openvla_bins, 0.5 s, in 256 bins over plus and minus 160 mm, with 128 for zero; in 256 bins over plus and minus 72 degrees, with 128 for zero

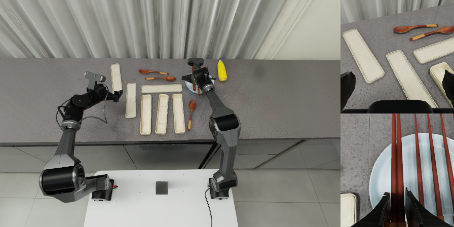R 132 -189 992, -1 -10 100, 100 3 1, 12. L -274 -113 824, 29 -40 87, 94 31 -17, 97. Camera 826, 2 -51 -86

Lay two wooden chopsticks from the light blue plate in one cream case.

89 144 117 126 126 128 0 128 128 128 128 128 128 255
